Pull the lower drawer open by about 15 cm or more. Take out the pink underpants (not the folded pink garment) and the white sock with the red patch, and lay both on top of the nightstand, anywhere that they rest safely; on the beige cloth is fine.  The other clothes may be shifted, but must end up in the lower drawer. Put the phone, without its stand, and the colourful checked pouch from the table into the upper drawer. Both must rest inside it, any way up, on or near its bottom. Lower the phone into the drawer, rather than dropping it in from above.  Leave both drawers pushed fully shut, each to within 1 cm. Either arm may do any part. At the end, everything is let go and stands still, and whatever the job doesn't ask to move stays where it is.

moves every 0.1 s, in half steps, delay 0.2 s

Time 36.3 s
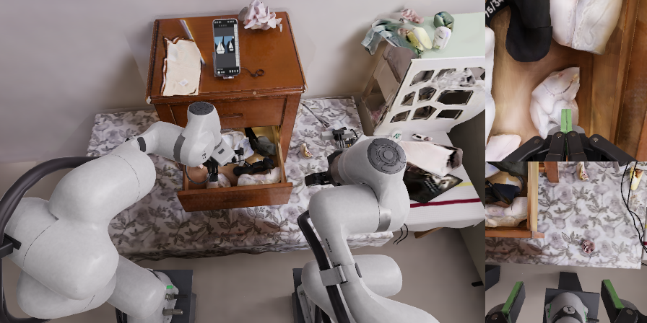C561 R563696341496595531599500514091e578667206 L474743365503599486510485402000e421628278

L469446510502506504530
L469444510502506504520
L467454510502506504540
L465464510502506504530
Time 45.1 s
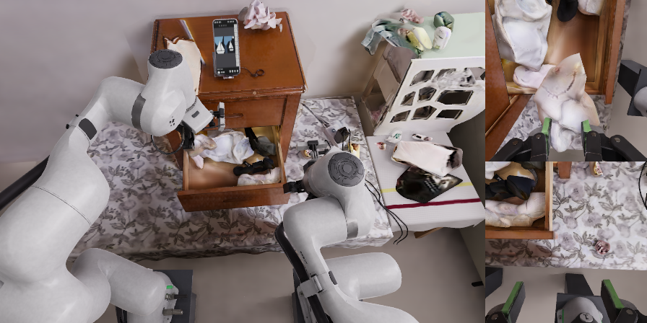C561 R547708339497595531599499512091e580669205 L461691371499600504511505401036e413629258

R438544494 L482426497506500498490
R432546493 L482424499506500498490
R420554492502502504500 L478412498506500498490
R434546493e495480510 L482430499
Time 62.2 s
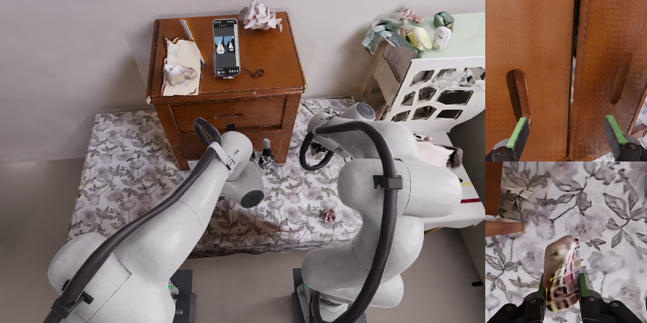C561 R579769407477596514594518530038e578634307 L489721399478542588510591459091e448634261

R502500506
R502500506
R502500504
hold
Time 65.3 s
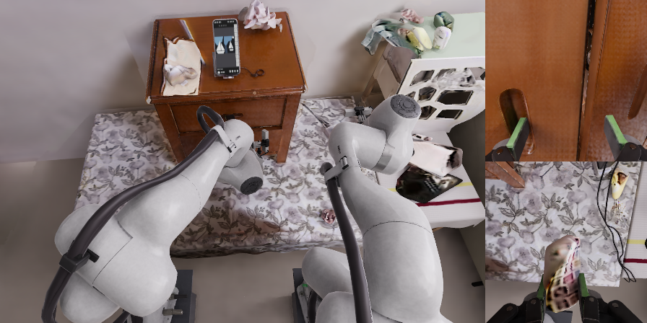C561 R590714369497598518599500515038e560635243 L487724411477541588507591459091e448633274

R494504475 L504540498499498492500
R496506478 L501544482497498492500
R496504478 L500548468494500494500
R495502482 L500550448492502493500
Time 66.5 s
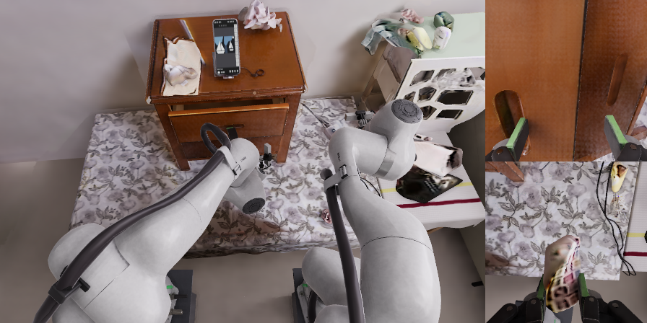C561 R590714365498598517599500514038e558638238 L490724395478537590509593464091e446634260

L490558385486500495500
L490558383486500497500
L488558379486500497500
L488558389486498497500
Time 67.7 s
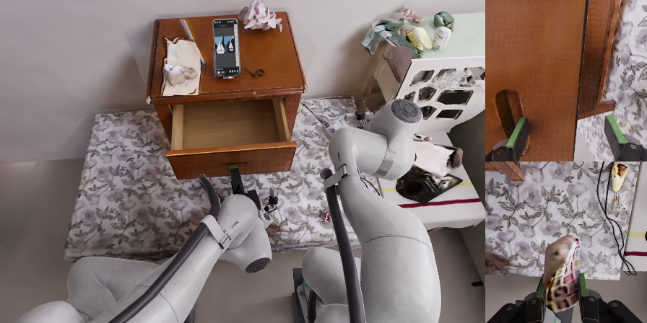C561 R590714365497599517599500514038e559638239 L493723359479536591509593465091e431641231

R500498504 L477560454484496499500
R500498504 L477560458484496499500
L475560458486496499500
L475560458486494499500
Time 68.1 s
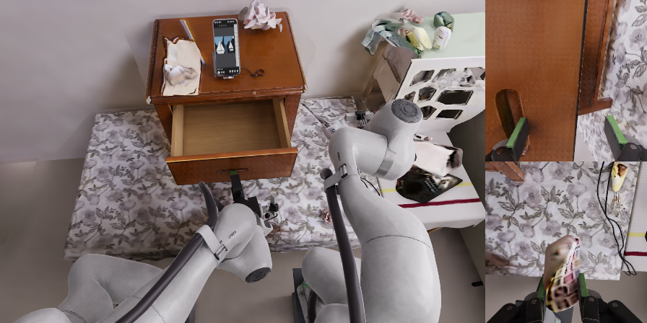C561 R590714365497599517599500514038e559638239 L493723354480536591509593465091e427642229

L475560458486494499500
L475560458486494499500
L474560466486496499500
L474560470486496499500e491490513
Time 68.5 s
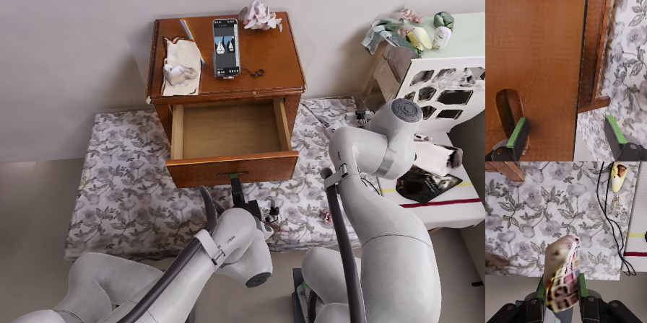C561 R590714365497599517599500514038e559637239 L494723351480536591509593465091e425642228

L474560476486496499500e493488516
L473560478486494499500
L473560480486494499500
L473560482486494499500
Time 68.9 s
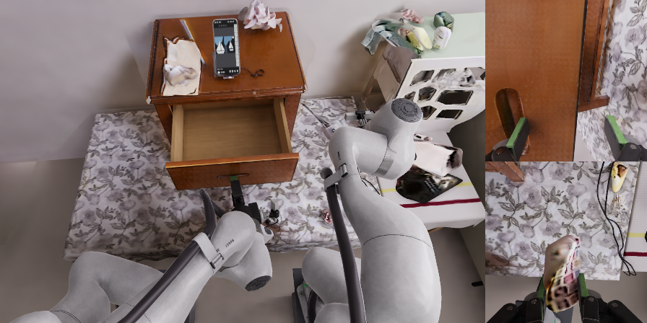C561 R590714365497599517599500514038e559637239 L494723350480536591509593465091e424642228

L475560482486494499500
L479552484488494499500
L487538491490496497500
L496522494494498496500
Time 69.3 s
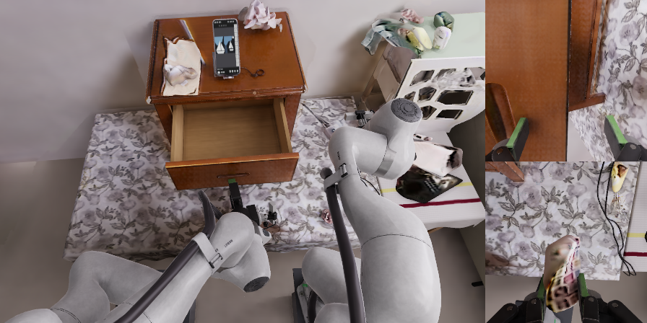C561 R590714365497599517599500514038e559637239 L491728349479539589508592461091e424641229

L502510496
L504500496
L504496498
L504496500
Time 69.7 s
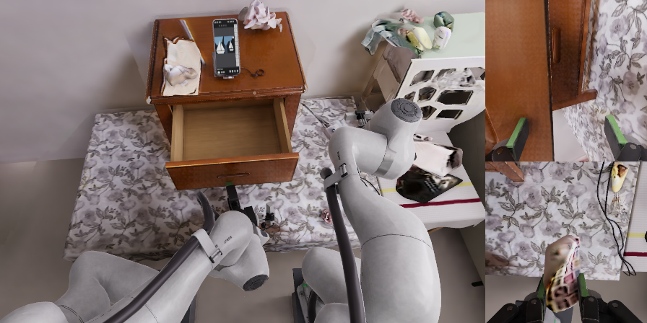C561 R590714365497599517599500514037e559637239 L490731348478542588510591459091e424640230

L502494502
L500494502
L498494502
L498494502
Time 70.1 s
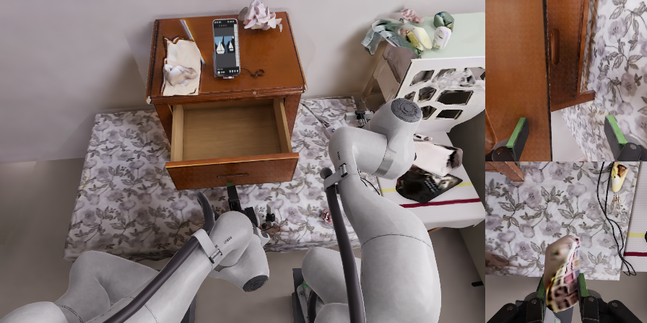C561 R590714366498599517599500514037e559637239 L491731348479543588510590459091e424640230

L498496502
hold
hold
hold
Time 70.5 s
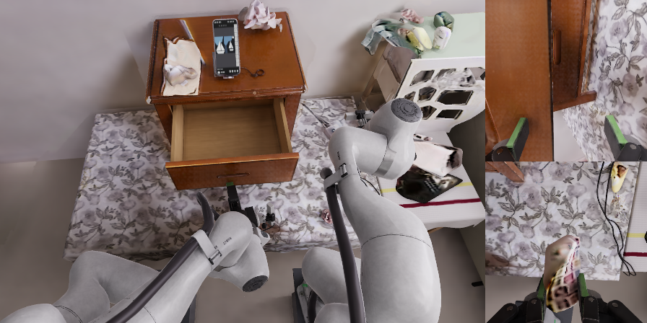C561 R590714366498599517599500514037e559637239 L490731348479542588511591459091e424640230

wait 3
L507476486
L514452475
L519422463500498500500
L521400459502496498500
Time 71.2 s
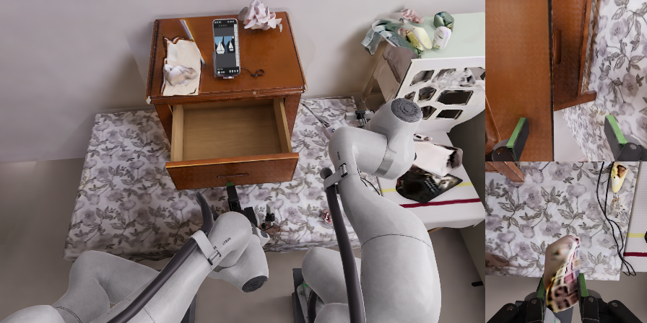C561 R590714366498599517599500514037e559637239 L491730347479543588511590458091e421641229

L515380465503492486500
L506368474502486474500
L495364486502482466500
L489362491501478460500
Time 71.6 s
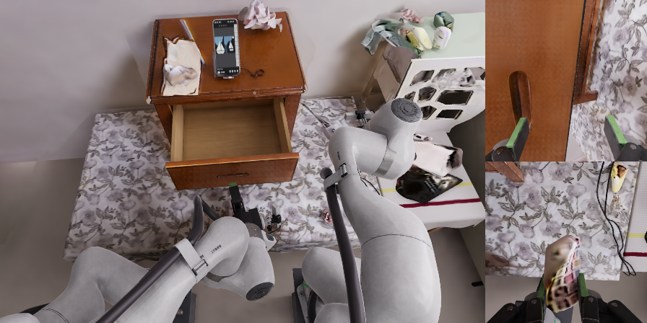C561 R590714366498599517599500514037e559637239 L495715341481544588519589459091e413644225

L486366499501478458500
L486370503501478458500
L485376517501476458500
L486382531499476456500
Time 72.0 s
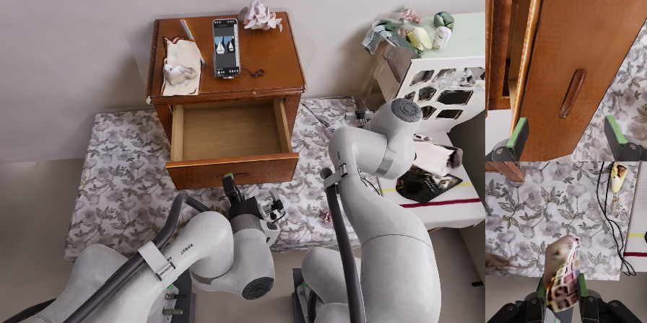C561 R590714366498599517599500514037e559637239 L495695341484547587543582463091e405648221

L488388555499474456500
L488392579499472454500
L493398602499472454500
L500402616499472452500
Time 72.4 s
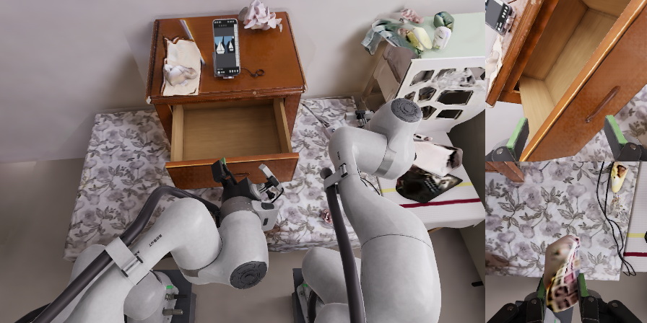C561 R590714366498599517599500514037e559637239 L492675348487549586567568471091e405649220

L505406627498474450500
L509408631498474450500
L510412637498476450500e579438580
L510416639497476452500e576438590
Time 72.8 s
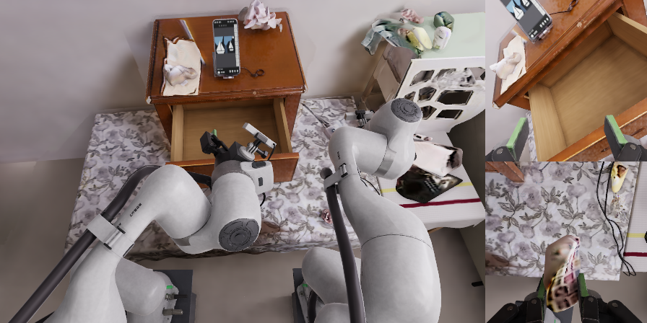C561 R590714366498599517599500514037e559637239 L491661361490550586582553479091e412645223

L510428645497476454500
L508438649497476456500
L505458653497478458500
L505472657495480462500
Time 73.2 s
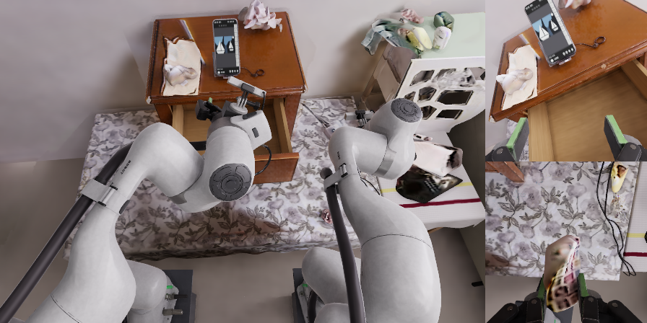C561 R590714366498599517599500514037e559637239 L490647381493550586595530490091e422638234

L501490658494482466500
L501502658496482470500
L499512658496482472500
L499518656498482476500
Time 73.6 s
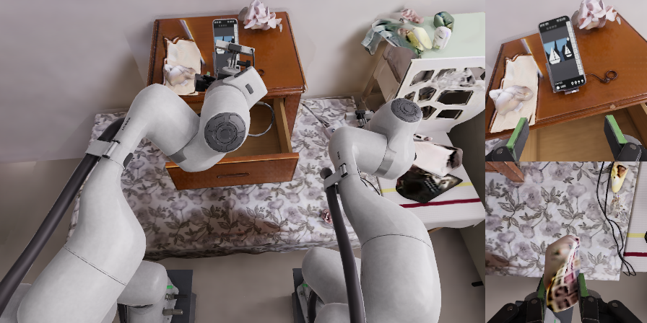C561 R590714366498599517599500514037e559637239 L490644398495552585599516497091e427633246

L500520646500484478500
L498518638499486482500
L498514610499488486500
L498510588499490488500
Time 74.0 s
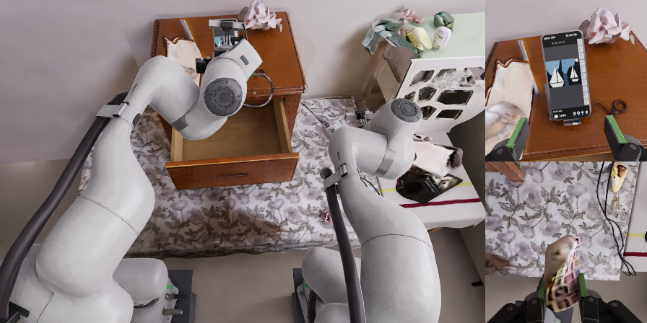C561 R590714366498599517599500514037e559637239 L489647416495553585600505503091e430629260

L500504562501494492500
L499500542500494494500
L496500532502494496500
L494502526
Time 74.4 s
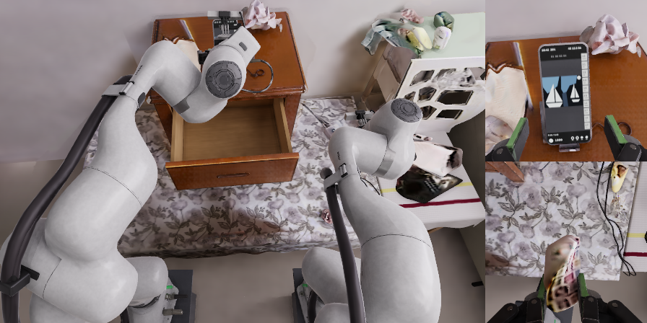C561 R590714366498599517599500514037e559637239 L489648423496554584600501505091e431628269

L492504526
L490504525
L492506524
L497504518
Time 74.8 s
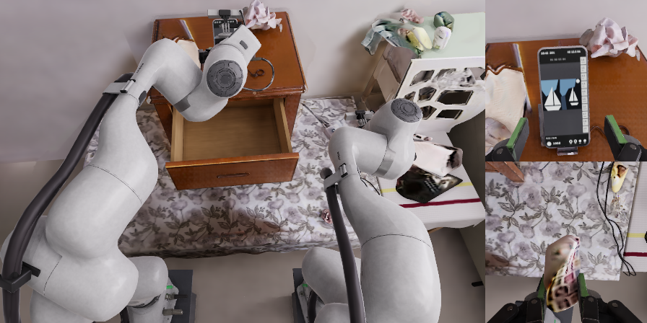C561 R590714366498599517599500514037e559637239 L489648425495553585600500506091e431628270

L499504510
hold
hold
L498498494
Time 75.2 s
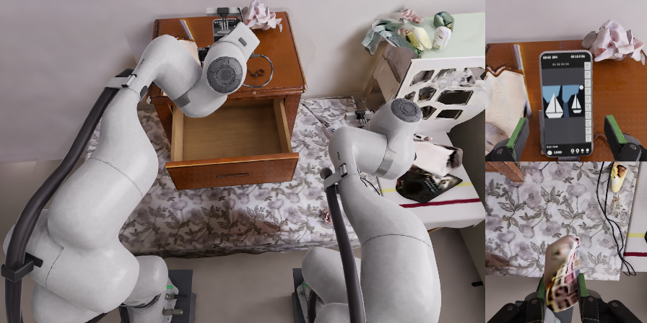C561 R590714366498599517599500514037e559637239 L489648427494553585600499507091e430628273

L498498494
L496500494
L494500496
L494502496
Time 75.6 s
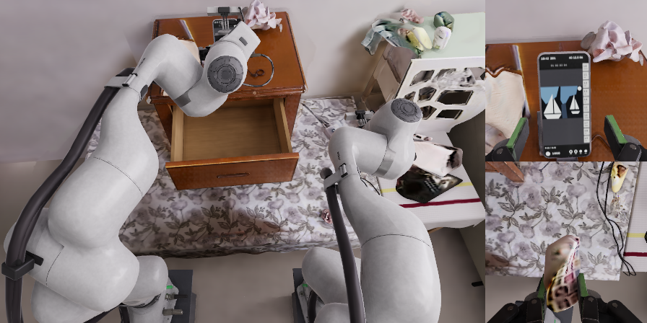C561 R590714366498599517599500514037e559637239 L489648427495553585600499507091e430628273

L496500496
L496500496
L498500496
L498500496
hold
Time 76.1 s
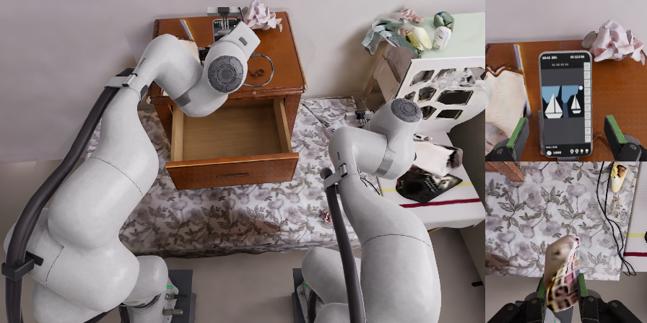C561 R590714366498599517599500514037e559637239 L489648427494553585600499507091e431628273

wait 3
L500504498
L500504504
L499506508
L501508518
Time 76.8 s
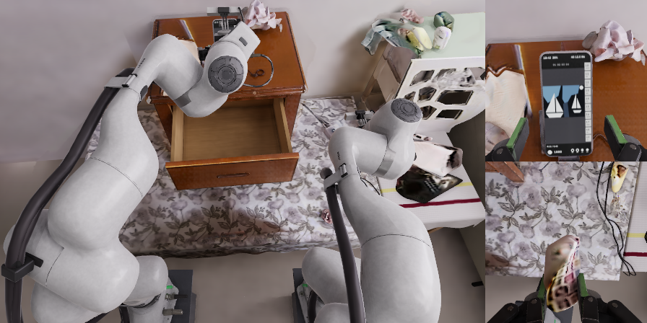C561 R590714366498599517599500514037e559637239 L488648427494553585600500508091e431628273

L502510528
L503514538
L505514546
L507510549
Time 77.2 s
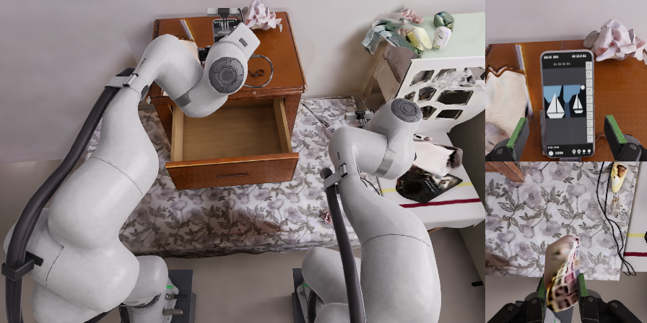C561 R590714366498599517599500514037e559637239 L488649428493553585600501508091e430628274

L509506547
L511504543
L511504541
L511504539
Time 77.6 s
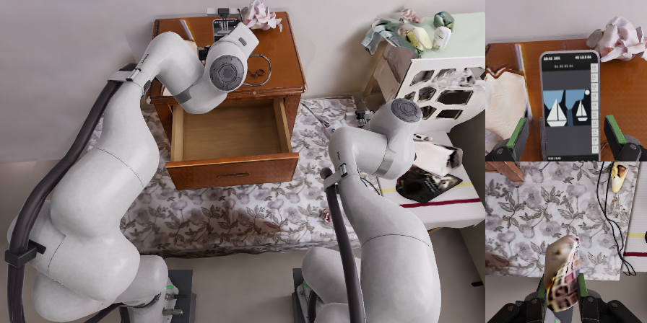C561 R590714366498599517599500514037e559637239 L487652432492553584600502509091e430628278

L511504537
L511504537
L511504537
L509504537
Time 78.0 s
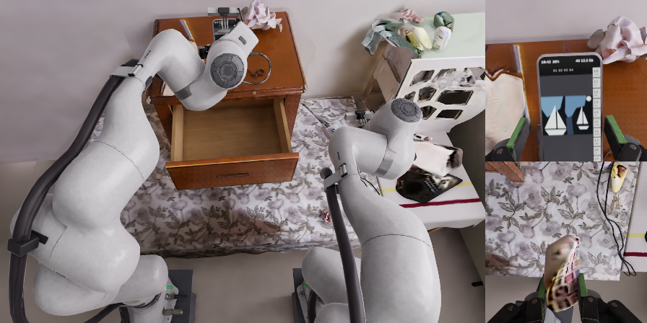C561 R590714366498599517599500514037e559637239 L487654435492553584600502509091e430628281

L507504537
L508502533
L510498527
L512496523
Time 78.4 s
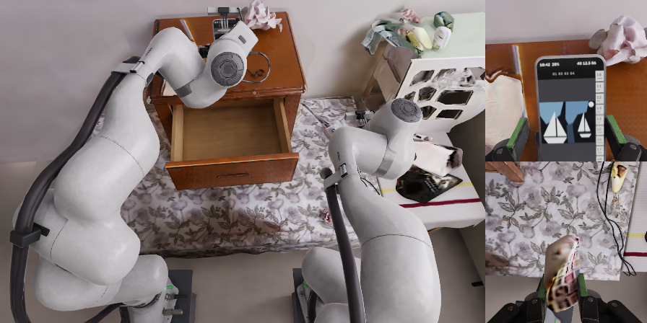C561 R590714366498599517599500514037e559637239 L486655437491553584600502509091e429629283

L513494519
L513494519
L511496517
L507498515
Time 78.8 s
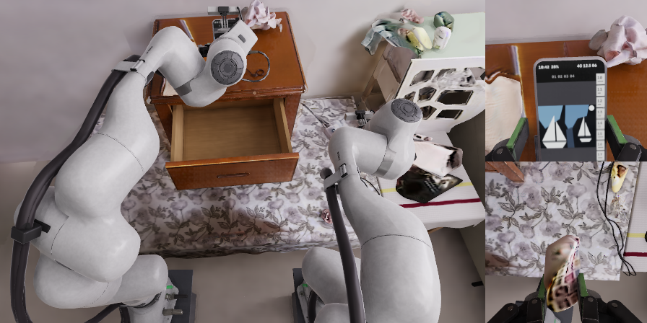C561 R590714366498599517599500514036e559637239 L487655438492553584600501509091e429629285

L505500508
L504500502
hold
L500498496
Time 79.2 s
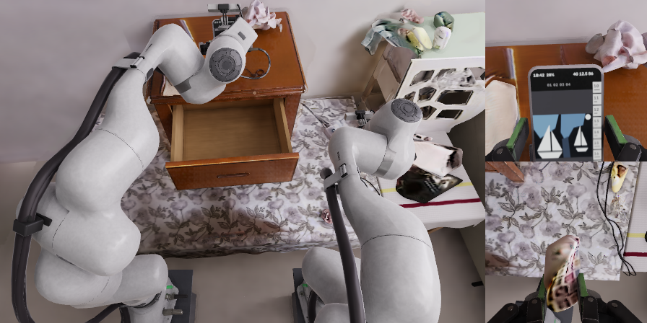C561 R590714366498599517599500514036e559637239 L488655441494553585600499507091e429629287

L498498496
L496498496
L496500496
L496500496
L496500496
L496500496
L496500496
L496500496
L496500498
L496502498
L496502498
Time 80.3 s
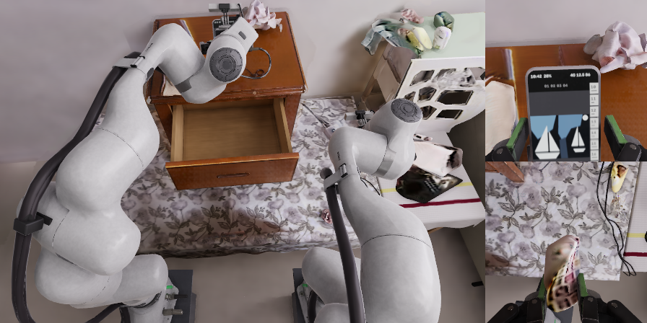C561 R590714366498599517599500514036e559637239 L488654440494553585600499507091e429629287

L496504498
L496502498
L496502498
hold
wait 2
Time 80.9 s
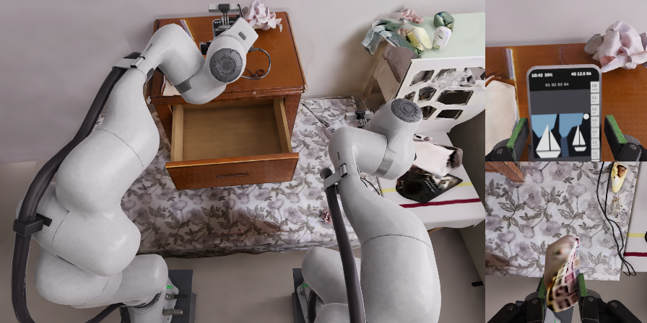C561 R590714366498599517599500514036e559637239 L488655440494553585600500507091e429629286

hold
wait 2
L502500500498500500460
L502500500498500500460
L502500500498500500460
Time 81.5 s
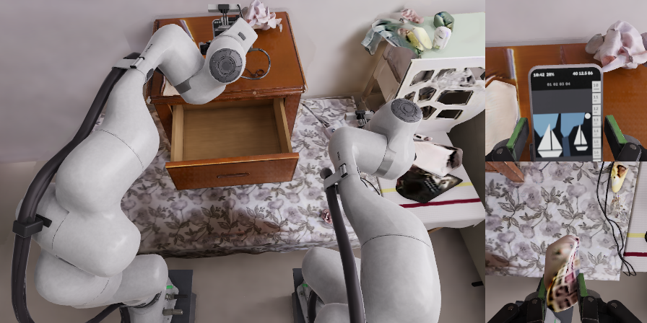C561 R590714366498599517599500514036e559637239 L488655440494553585600500508087e429629286

L502500500498500500460
L502500500498500500460
L502500500498500500460
hold
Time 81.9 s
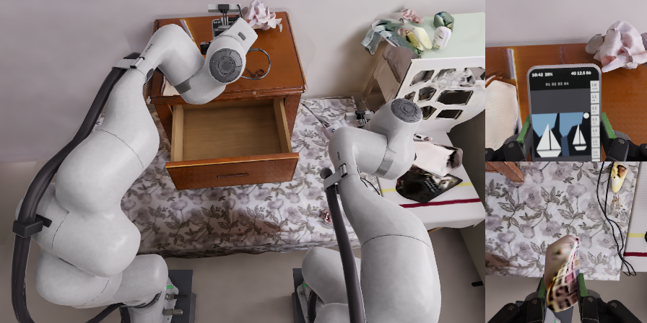C561 R590714366498599517599500514036e559637239 L488655440494553585600500508077e429629286

hold
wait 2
L502490500
L502480500
L504460502
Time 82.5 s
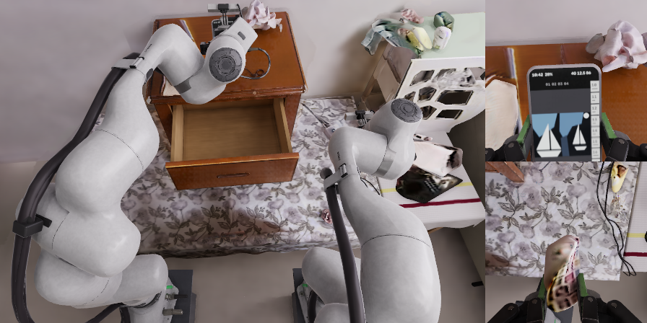C561 R590714366498599517599500514036e559637239 L487655440493554584600500508077e429629286

L504442504
L504428504
L504424506
L504436506
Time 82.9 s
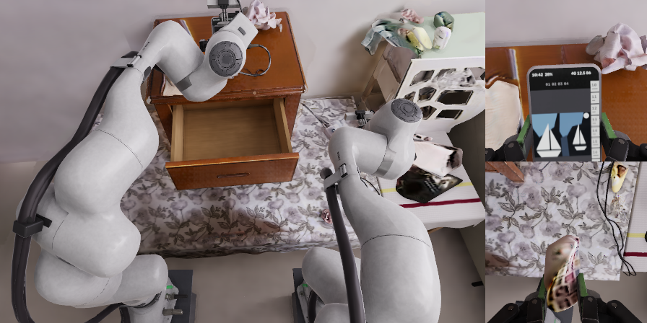C561 R590714366498599517599500514036e559637239 L487650439493554584600500508077e429629286

L503450508
L503468508
L505480510
L505488510
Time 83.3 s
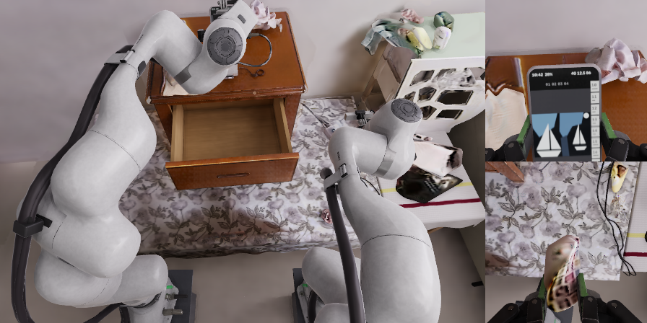C561 R590714366498599517599500514036e559637239 L487642439493554584600500509077e429629286

L505490510
L505490510
L505488510
L505490508
L503492508
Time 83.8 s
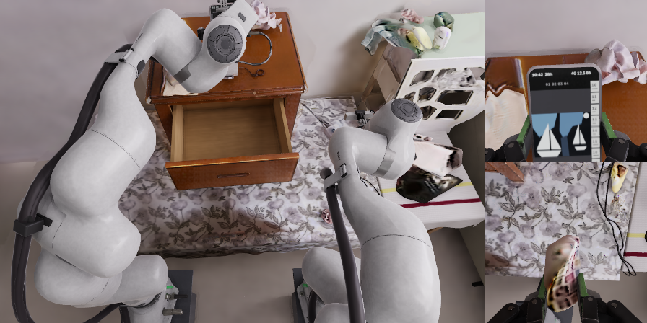C561 R590714366498599517599500514036e559637239 L487642439493554584600500508077e429629286

L502496504
hold
hold
hold
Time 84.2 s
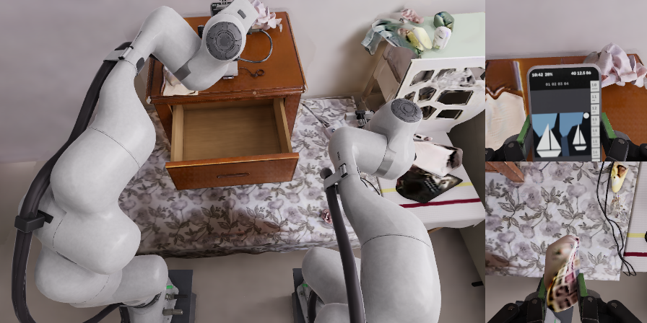C561 R590714366498599517599500514036e559637239 L488641440494554584600499507077e429629287

hold
L494500475500498502490
L487500453496498502490
L479502424492498501490
L469504400490498501490
L462506385490496501490
L461506401492494501490
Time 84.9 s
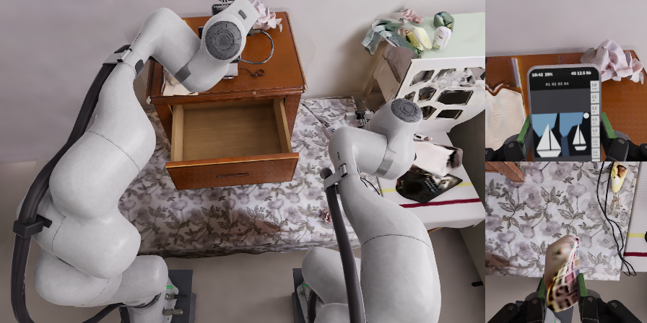C561 R590714366498599517599500514036e559637239 L489641435496557582600499506077e429629283

L459510399492494501490
L457514397492494501490
L458518391490496499490
L460518409492496499490
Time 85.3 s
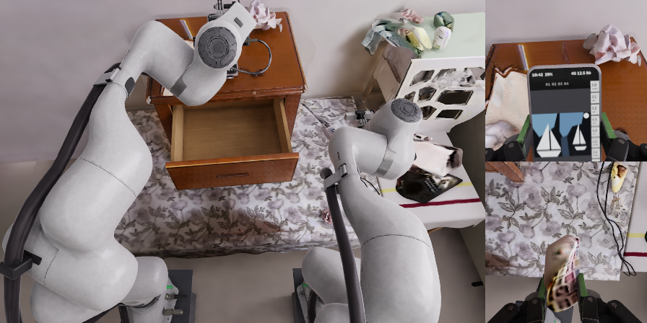C561 R590714366498599517599500514036e559637239 L486640422495560580600500507077e430628270

L461518405490496499490
L459522403490496499490
L459524395488496499490
L462522413490496499490
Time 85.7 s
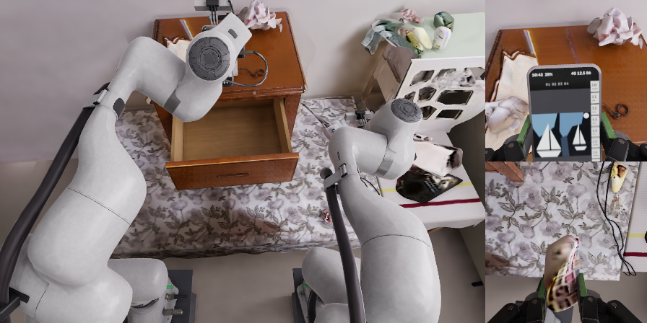C561 R590714366498599517599500514036e559637239 L483640410495564577600500507077e429629260

L464536415490496499490
L464552417486496497490
L464568413484496497490
L467558431488498497490
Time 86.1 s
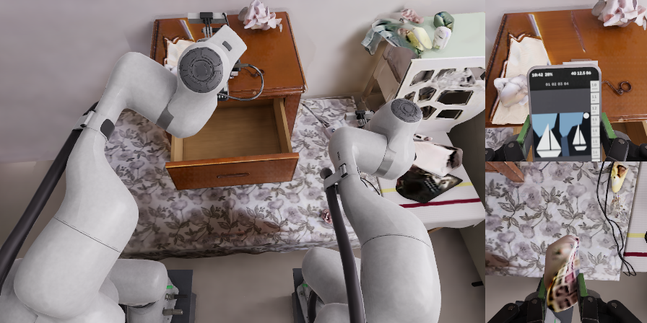C561 R590714366498599517599500514036e559637239 L480643398494568573600501507077e427631251

L470570444488498497490
L471582454486498497490
L473600460484496497490
L476584468486496497490
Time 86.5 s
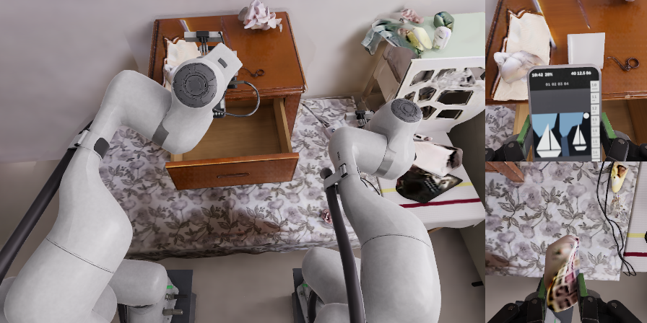C561 R590714366498599517599500514036e559637239 L478651390494573568600501507077e424633245

L478586472486496497490
L480588475486498495490
L480598477486498495490
L481580481490498495490
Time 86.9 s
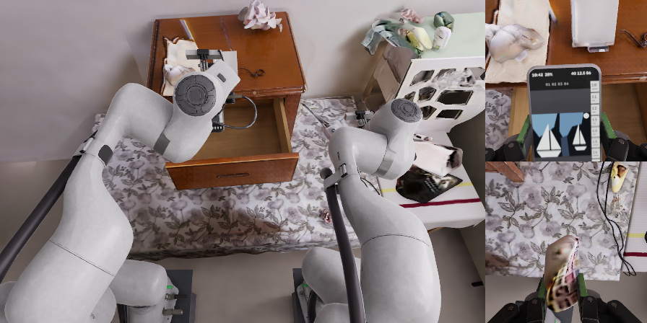C561 R590714366498599517599500514036e559637239 L477664387494578562600502508077e423633243

L483582483490498495490
L485584485490498493490
L487596485488498493490
L489578489492498493490
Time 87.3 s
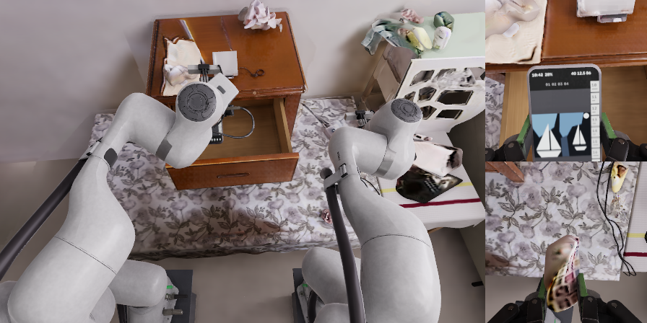C561 R590714366498599517599500514036e559637239 L476676385493583556600503508077e423633243

L490582493490498493490
L492586495488498493490
L492590497487498491490
L494598500485498491490
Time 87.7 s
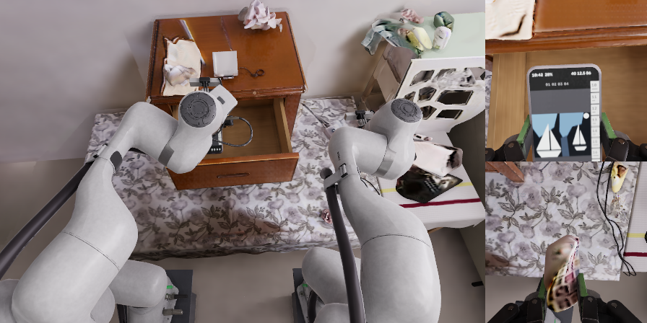C561 R590714366498599517599500514036e559637239 L475687383493586550600503508077e422633245

L494602502485498491490e508490529
L494596502486498493490e510492529
L494598502484498493490
L494594502484496495490
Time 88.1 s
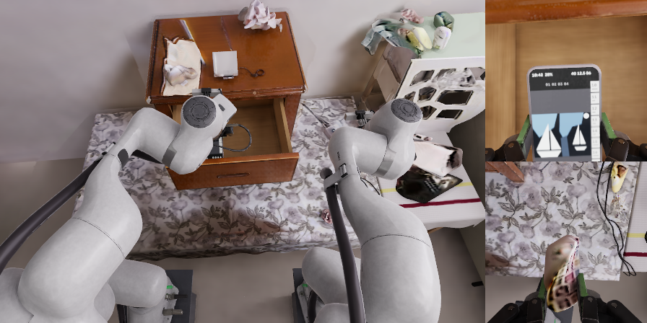C561 R590714366498599517599500514036e559637239 L475703382495591541600502507077e423631250

L494582504486496495490
L494572504486496493490
L494562504488496493490
L490552503490496493490
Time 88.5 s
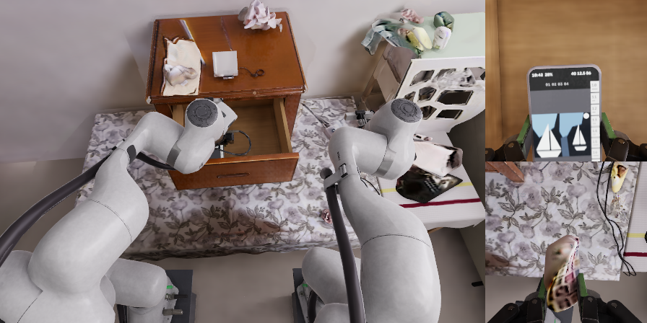C561 R590714366498599517599500514036e559637239 L475713382495594533600502507077e424630256

L488544505492496495490
L488536505494496496490
L488530505496496496490
L488526505498496494490
